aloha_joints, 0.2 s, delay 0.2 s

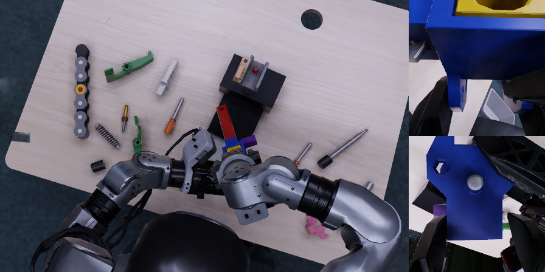R joints -83 -36 73 -17 -48 -39 75, 232 -4 194, 32 12 -94, -58 81 -10, 51. L joints -12 23 -17 -7 -40 42 -40, 205 -23 144, 24 -94 -26, -63 -35 69, 46. Camera 112 11 1082, 16 5 -99, 32 -95 0
[-0.209, 0.396, -0.295, -0.114, -0.697, 0.731, -0.691, 0.57, -1.454, -0.631, 1.270, -0.296, -0.840, -0.684, 1.308, 0.62]

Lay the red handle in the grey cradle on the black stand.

[-0.208, 0.396, -0.295, -0.114, -0.697, 0.731, -0.691, 0.03, -1.518, -0.660, 1.317, -0.331, -0.800, -0.636, 1.293, 0.62]
